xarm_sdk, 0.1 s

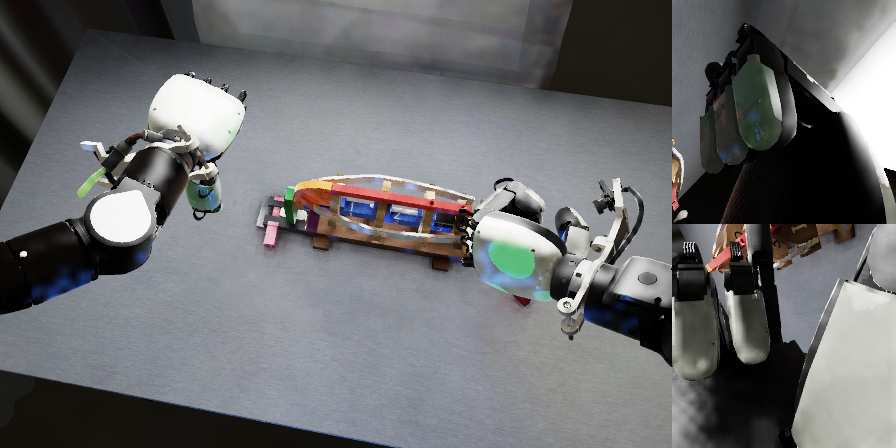R 456 -167 167, 56 -13 -82, -8 -99 10, 75, tips 37 124 70, 40 25 82, 24 77 -1, 40 74 -13, 55 71 -26. L 483 219 147, 17 -20 -96, 98 -9 19, 85, tips 14 -129 84, 18 -20 93, 15 -74 14, 32 -73 3, 49 -72 -7. Camera 152 16 750, 40 6 -92, 14 -99 0
right.set_servo_cartesian([455.8, -166.6, 166.8, 172.8, -34.3, -0.6])
right.set_gripper_position(663)
right.move_thumb(36.5, 124.1, 69.9)
right.move_index(39.7, 25.2, 81.7)
right.move_middle(23.9, 77.0, -0.6)
right.move_ring(39.7, 74.1, -13.3)
right.move_little(54.9, 71.3, -26.0)
left.set_servo_cartesian([482.7, 219.0, 146.8, 168.7, 10.4, 82.5])
left.set_gripper_position(767)
left.move_thumb(14.1, -128.9, 84.2)
left.move_index(17.9, -20.3, 93.3)
left.move_middle(15.5, -73.6, 13.5)
left.move_ring(31.9, -73.4, 2.7)
left.move_little(49.1, -72.4, -6.8)

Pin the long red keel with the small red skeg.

right.set_servo_cartesian([446.7, -173.3, 168.1, 160.0, -38.7, 21.0])
right.set_gripper_position(577)
right.move_thumb(36.9, 121.7, 70.1)
right.move_index(40.1, 27.6, 81.5)
right.move_ring(39.6, 74.1, -13.4)
right.move_little(54.8, 71.2, -26.0)
left.set_servo_cartesian([483.3, 267.5, 140.9, 169.6, 4.4, 83.3])
left.set_gripper_position(848)
left.move_thumb(13.8, -129.9, 84.1)
left.move_index(17.6, -19.4, 93.4)
left.move_ring(32.0, -73.4, 2.8)
